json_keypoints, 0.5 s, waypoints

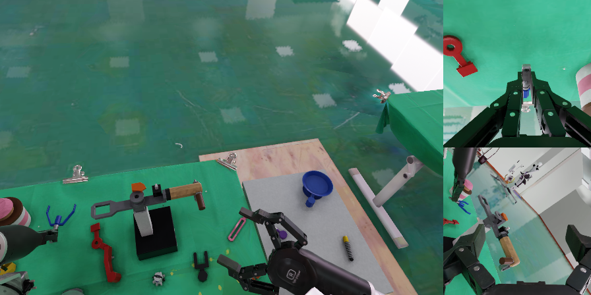R 404 -132 308, 60 80 8, 46 -41 79, 96. L 583 268 59, 49 -5 -87, 10 100 0, 10. Camera 220 -48 763, 63 -19 -75, -20 -98 7
{"right": {"points": [332.5, -227.6, 299.1, 377.7, -107.7, 262.7, 430.3, -155.7, 353.8]}, "left": {"points": [523.9, 274.2, 163.3, 584.1, 282.7, 58.8, 581.2, 253.2, 58.9]}}

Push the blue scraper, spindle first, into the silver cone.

{"right": {"points": [332.4, -227.8, 299.2, 377.5, -107.8, 262.4, 430.4, -155.9, 354.0]}, "left": {"points": [572.7, 215.5, 227.4, 658.9, 198.2, 145.2, 649.0, 181.4, 140.8]}}
